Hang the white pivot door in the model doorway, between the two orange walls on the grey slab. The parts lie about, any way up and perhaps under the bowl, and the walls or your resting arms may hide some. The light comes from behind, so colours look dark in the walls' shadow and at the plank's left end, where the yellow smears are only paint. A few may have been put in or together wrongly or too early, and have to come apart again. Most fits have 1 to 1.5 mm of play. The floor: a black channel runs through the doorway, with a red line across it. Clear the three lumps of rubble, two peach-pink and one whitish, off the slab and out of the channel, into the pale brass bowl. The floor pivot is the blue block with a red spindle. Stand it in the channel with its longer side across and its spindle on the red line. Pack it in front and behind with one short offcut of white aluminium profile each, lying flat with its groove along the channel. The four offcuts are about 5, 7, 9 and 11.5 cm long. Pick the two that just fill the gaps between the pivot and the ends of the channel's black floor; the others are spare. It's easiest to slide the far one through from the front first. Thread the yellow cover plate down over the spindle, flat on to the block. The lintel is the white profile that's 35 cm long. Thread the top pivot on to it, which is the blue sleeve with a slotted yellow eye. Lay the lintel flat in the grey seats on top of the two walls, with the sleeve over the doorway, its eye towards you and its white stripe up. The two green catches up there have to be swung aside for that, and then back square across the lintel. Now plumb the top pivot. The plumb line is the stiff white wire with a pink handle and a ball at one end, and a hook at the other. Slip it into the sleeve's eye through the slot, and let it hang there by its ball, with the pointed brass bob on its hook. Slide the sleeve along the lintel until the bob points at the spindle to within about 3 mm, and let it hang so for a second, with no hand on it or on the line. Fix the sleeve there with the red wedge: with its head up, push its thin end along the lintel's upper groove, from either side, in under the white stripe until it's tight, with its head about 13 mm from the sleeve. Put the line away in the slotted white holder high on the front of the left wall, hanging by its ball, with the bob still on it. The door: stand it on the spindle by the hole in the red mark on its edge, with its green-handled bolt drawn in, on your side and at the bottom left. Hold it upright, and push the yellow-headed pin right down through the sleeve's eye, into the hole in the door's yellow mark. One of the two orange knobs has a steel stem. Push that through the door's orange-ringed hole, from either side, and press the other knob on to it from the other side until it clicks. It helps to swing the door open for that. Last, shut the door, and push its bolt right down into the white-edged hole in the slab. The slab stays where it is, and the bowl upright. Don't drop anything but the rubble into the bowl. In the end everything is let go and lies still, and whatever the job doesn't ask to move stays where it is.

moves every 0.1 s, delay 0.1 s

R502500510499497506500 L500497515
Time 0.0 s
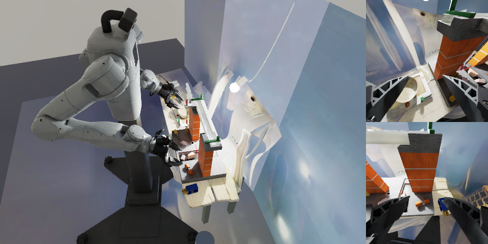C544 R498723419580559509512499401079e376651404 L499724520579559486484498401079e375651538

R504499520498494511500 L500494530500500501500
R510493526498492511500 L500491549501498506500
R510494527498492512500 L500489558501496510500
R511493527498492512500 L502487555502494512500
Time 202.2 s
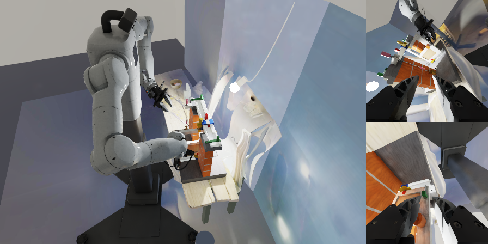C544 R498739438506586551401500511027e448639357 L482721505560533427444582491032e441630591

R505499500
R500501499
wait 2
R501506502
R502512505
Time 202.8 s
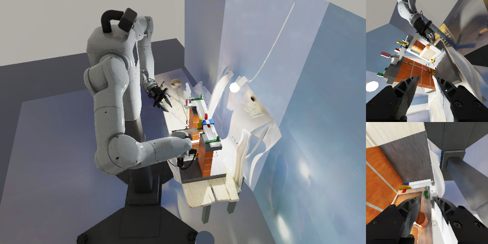C544 R499739439504586550400501506027e450641358 L482721505560533427444582491032e441630591

R500513507
R499512507
R499511506
R499511506
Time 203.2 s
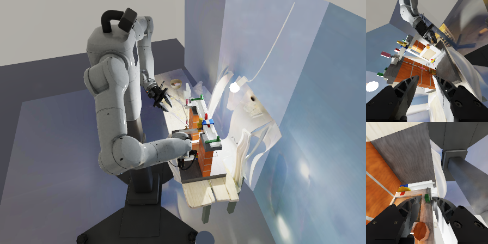C544 R500743441504586550400501506027e452644360 L482721505560533427444582491032e441630591

R500507503e506500502
R499502501e505496500
R501499499500500499474
R501500499500500499474
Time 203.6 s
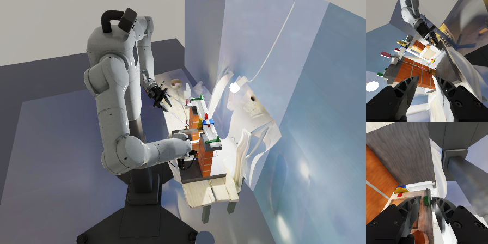C544 R499746443504586550400501506027e453645361 L482721505560533427444582491032e441630591

R500500499500500500487
R500500499500500500490
R500500499500500500490
R500500499500500500490
R498500505500507500490
R496500511500514500490
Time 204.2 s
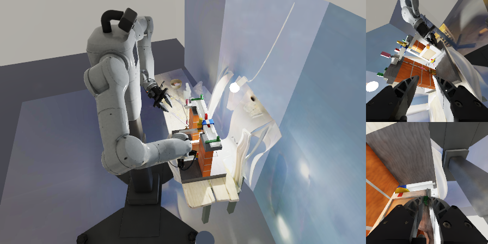C544 R500746443505586550400502508011e453645361 L482721505560533427444582491032e441630591

R494500515500517500490
R495500517500517500490
R496499519500517500490
R497499520500518500490
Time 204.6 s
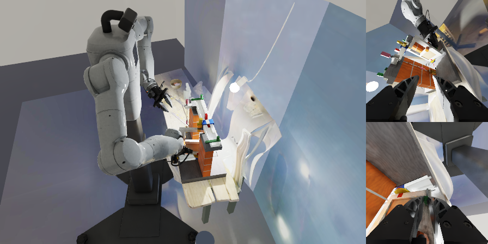C544 R498746448517587547405502532011e449648362 L482721505560533427444582491032e441630591

R499499521501518500490
R500499522501518500490
R502499521501518500490
R504498521501518499490
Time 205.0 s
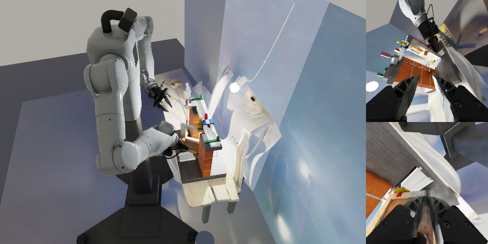C544 R498746455528587541416502554011e446655365 L482721505560533427444582491032e441630591

R506499520501518500490
R507499519501519500490
R508499518500519500491
R509499517500518500491
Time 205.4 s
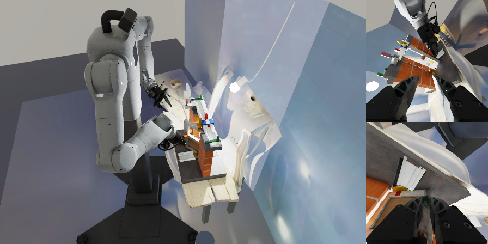C544 R501746463539587530436502577010e440667376 L482721505560533427444582491032e441630591

R511499517501518500491e494521531
R512500515501519500491e496520532
R514500514500519500491
R515500513500519500491
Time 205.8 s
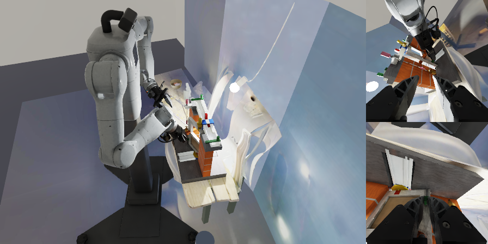C544 R506746469546587519459502591010e437676389 L482721505560533427444582491032e441630591

R514500511501517500491
R513500509501516500491
R507500505500509500491
R502500502
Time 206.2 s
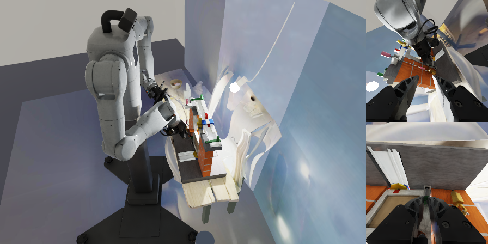C544 R511746473550586508480502598010e435681402 L482721505560533427444582491032e441630591

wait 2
R501501500
hold
R501503500
R501505500
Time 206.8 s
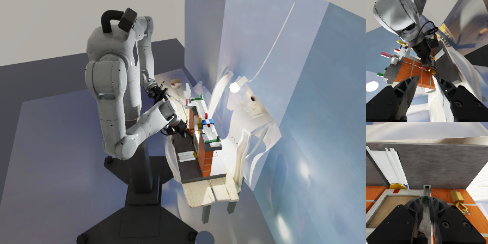C544 R511746473550587507482502598010e435682403 L482721505560533427444582491032e441630591

R501506500
R500506500
R500506500
R500507500
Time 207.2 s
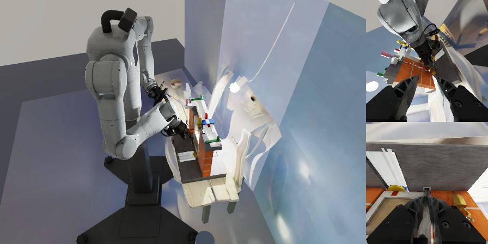C544 R512748473550587507482502598010e435682403 L482721505560533427444582491032e441630591

R500507500
R500506500
R500504500
R499504500
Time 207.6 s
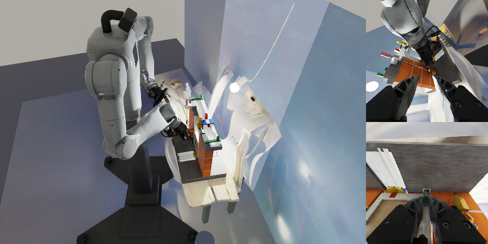C544 R512750473550586507482502598010e435682404 L482721505560533427444582491032e441630591

R499504499
R499504499
R499504500
R499504500
R499504499
R499504499
R499504499
R499504500
R499504500
R499504499
R499504499
R499504500
R499504499
R499504499500500501514
R499504500500500501513
R499503500500500501509
R500500501
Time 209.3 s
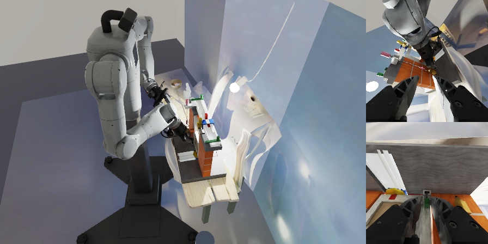C544 R511751473549587507482502598021e435682404 L482721505560533427444582491032e441630591

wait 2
R491497498500500505500
R481495496499500509500
R482488486499499508500
R485484477499498506500
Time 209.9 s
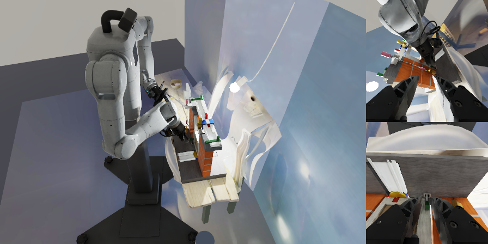C544 R508750472543590506481502598021e434682404 L482721505560533427444582491032e441630591

R492479462499494501500
R495476457501490498500e504473439
R497474451501488495500e509460427
R500472451501485492500
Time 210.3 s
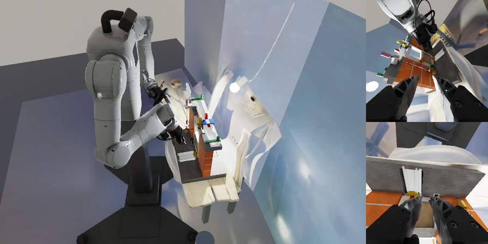C544 R503741458539591512471500596021e432673386 L482721505560533427444582491032e441630591

R499475457501485493500
R499478461500487493500
R500488477499493496500
R499498489
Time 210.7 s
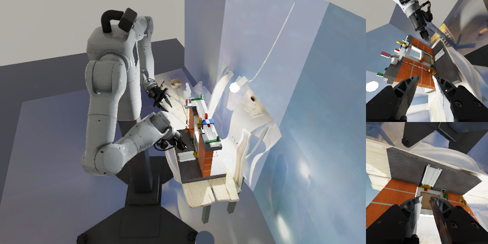C544 R503731443545587522453501588021e434655364 L482721505560533427444582491032e441630591

R499500500
hold
hold
hold
